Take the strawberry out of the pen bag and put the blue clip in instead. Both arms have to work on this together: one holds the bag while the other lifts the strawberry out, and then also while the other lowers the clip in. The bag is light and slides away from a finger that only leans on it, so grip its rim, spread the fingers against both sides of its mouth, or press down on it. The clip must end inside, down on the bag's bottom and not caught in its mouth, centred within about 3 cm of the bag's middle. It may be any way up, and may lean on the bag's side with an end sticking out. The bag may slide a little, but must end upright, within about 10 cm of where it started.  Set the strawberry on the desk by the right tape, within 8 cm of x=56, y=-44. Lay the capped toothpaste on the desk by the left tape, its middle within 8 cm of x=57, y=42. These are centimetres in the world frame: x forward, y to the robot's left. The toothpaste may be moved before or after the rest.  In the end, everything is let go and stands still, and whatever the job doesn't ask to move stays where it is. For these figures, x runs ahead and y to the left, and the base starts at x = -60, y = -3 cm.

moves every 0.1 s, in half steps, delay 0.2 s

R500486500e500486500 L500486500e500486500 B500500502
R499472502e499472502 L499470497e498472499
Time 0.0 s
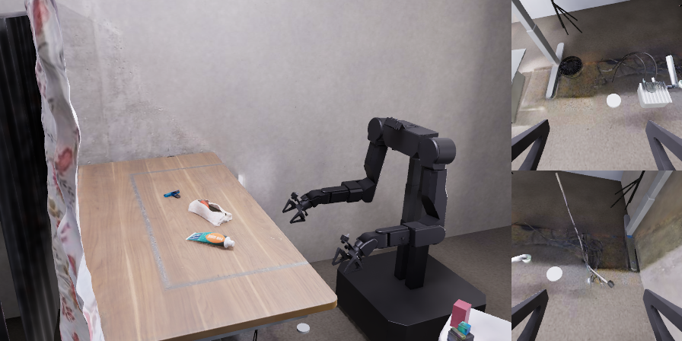C521 R540768787419555480467485593099e648743833 L587768664425556465468516594099e700743696

R499458502e499458502 L499458497e498458499
R499446502e500446500 L501446498e500446500
R500438500e500438500 L501438498e500438500
R500430500e500430500 L499428497e498430499
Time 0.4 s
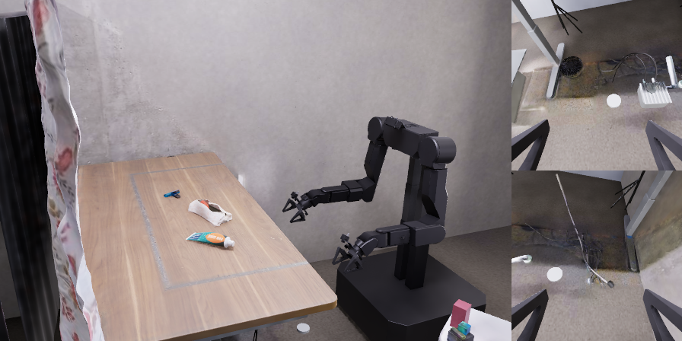C521 R540766787419555480467485593099e648742833 L587767663425556465468516593099e700742696

R498422499e500422500 L499422497e498422499
R498414499e500416500 L498414495e500414500
R498412499e502408501 L498412493e500406500
R499414497e503400499 L498412493e499400502
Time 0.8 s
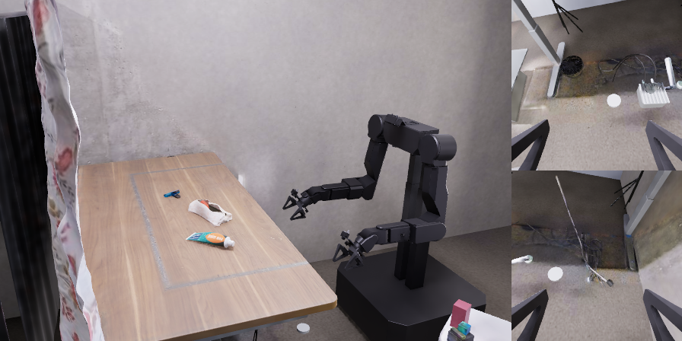C521 R541762787419556481468485593099e648739833 L588763664426557465468515593099e700739696

R497414497e503392497 L497412497e500392504
R497414497e504384495 L496412499e500384506
R497410497e505378493 L497410497e499378508
R495408496e506370489 L495410496e498370510
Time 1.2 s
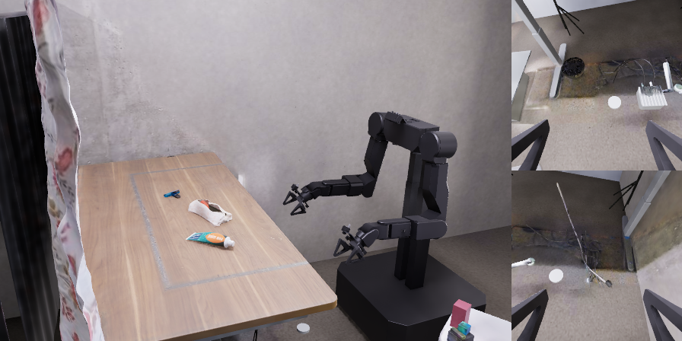C521 R541756788419556482468484593099e648736834 L588757663426557465467515593099e700736695

R496422494e507378488 L493422495e498376512
R493436495e507384486 L493436495e497384514
R495434496e509376486 L495434496e498376516
R497442497e509382486 L498440495e498382516
